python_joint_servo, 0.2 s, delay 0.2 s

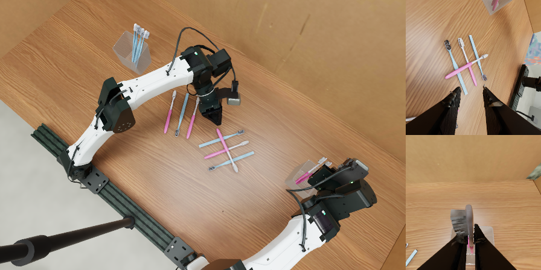R joints -21 101 80 -21 -13 -13, 476 -398 213, 76 -5 -65, -5 -100 1, 5. L joints -20 142 135 -80 42 26, 418 -27 138, -20 -63 -75, -67 -47 57, 35. Camera 170 -147 946, 21 15 -97, 62 -79 1
right.servo_j([-0.365, 1.771, 1.394, -0.366, -0.234, -0.226])
right.gripper.move(0.005)
left.servo_j([-0.352, 2.477, 2.351, -1.394, 0.730, 0.453])
left.gripper.move(0.035)

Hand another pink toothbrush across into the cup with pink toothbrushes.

right.servo_j([-0.357, 1.820, 1.205, -0.148, -0.241, -0.220])
right.gripper.move(0.000)
left.servo_j([-0.394, 2.557, 2.437, -1.432, 0.726, 0.716])
left.gripper.move(0.034)
